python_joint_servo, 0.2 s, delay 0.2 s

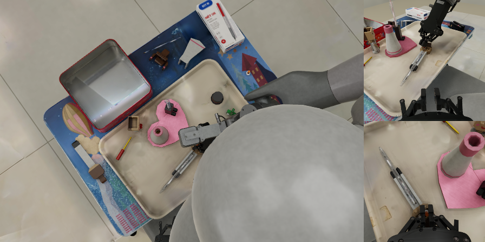R joints 14 42 -84 -94 22 19 2, 188 -33 34, 17 55 -82, 95 -30 0, 5. L joints 45 21 13 -64 7 -57 -23, 51 126 64, 59 -73 -34, -78 -63 1, 15. Camera 107 74 1241, 13 -9 -99, -59 -81 0
right.servo_j([0.252, 0.738, -1.459, -1.635, 0.386, 0.330, 0.027])
right.gripper.move(0.005)
left.servo_j([0.780, 0.364, 0.223, -1.110, 0.114, -0.987, -0.400])
left.gripper.move(0.015)

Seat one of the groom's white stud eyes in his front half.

right.servo_j([0.251, 0.724, -1.461, -1.605, 0.382, 0.314, 0.032])
right.gripper.move(0.000)
left.gripper.move(0.014)
